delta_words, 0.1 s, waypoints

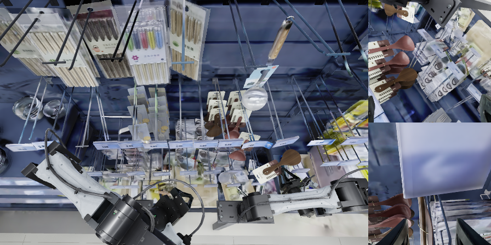R 456 983 284, -25 14 96, 2 99 -13, 43. L -19 641 82, 56 75 35, -59 66 -47, 95. Camera 1707, -1 87 49, 100 1 0

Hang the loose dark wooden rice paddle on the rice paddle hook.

R left 2 up 4 away 1 tipaway 1 cw 1 tipleft 1 close 1 L right 0 ccw 1 open 1
